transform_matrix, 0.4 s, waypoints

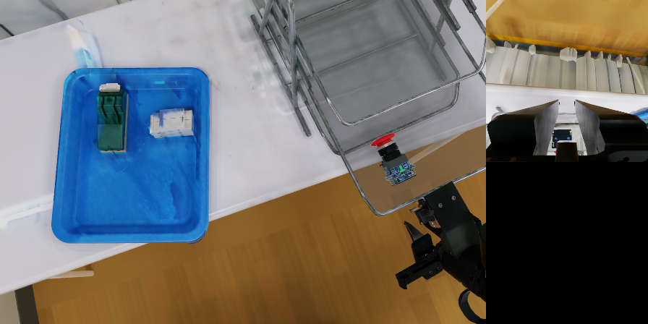R 254 -233 77, 60 11 -79, -16 99 1, 22. L 248 253 249, 99 0 -15, -1 100 -3, 86. Camera 278 34 749, 22 -7 -97, -32 -95 0
right matrix: -0.783 -0.164 0.600 0.254 -0.125 0.986 0.106 -0.233 -0.609 0.008 -0.793 0.077; gripper: 0.022
left matrix: -0.148 -0.008 0.989 0.248 -0.035 0.999 0.003 0.253 -0.988 -0.034 -0.148 0.249; gripper: 0.086

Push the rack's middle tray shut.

right matrix: -0.765 -0.149 0.627 0.314 -0.114 0.989 0.097 -0.230 -0.634 0.003 -0.773 0.080; gripper: 0.021
